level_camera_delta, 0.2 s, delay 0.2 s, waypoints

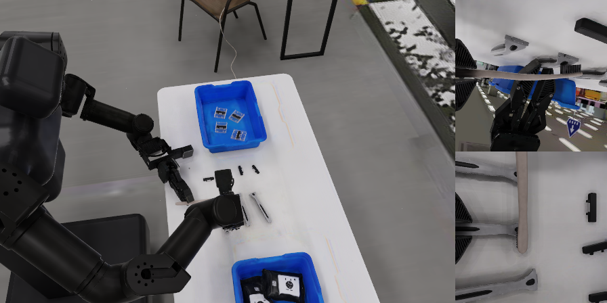R -12 1145 567, -7 93 37, 98 0 18, 14. L -132 1112 617, 57 9 -81, 24 -97 6, 10. Camera 1163, 0 81 59, 100 0 0

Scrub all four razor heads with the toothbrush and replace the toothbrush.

R500500499500500500486 L508503499500501499490
